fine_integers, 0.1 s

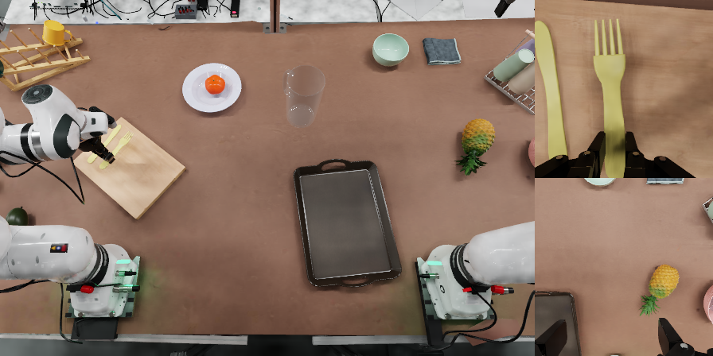R 520 -545 477, -10 1 -99, 8 -100 -2, 89. L 355 572 58, -2 0 -100, -56 -83 1, 23. Camera -89 14 1026, 36 2 -93, 0 -100 -2
52026,-54454,47748,-31201,-1279,1570,8919,35501,57164,5800,29996,-9115,-288,2274

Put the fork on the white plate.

52026,-54453,47749,-31201,-1279,1569,8925,37990,54406,11394,29792,-10013,17,0
